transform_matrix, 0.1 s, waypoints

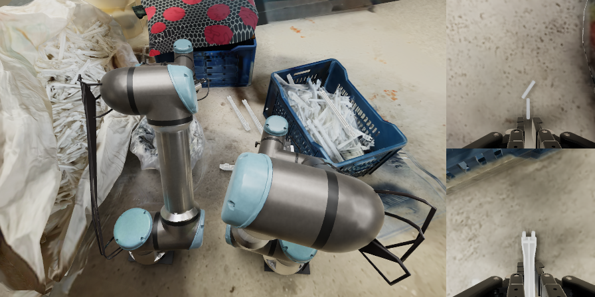R 320 -177 23, 0 -2 -100, -100 0 0, 16. L 690 189 24, 2 2 -100, -64 77 0, 14. Camera -156 -32 953, 52 3 -85, 7 -100 0
right matrix: -0.003 -1.000 0.002 0.320 -1.000 0.003 -0.021 -0.177 0.021 -0.002 -1.000 0.023; gripper: 0.016
left matrix: -0.772 -0.636 0.021 0.690 -0.636 0.772 0.019 0.189 -0.028 0.001 -1.000 0.024; gripper: 0.014

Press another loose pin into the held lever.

right matrix: 0.013 -1.000 0.004 0.321 -1.000 -0.013 -0.022 -0.176 0.022 -0.004 -1.000 0.023; gripper: 0.000
left matrix: -0.771 -0.637 0.018 0.689 -0.637 0.771 0.018 0.188 -0.026 0.002 -1.000 0.016
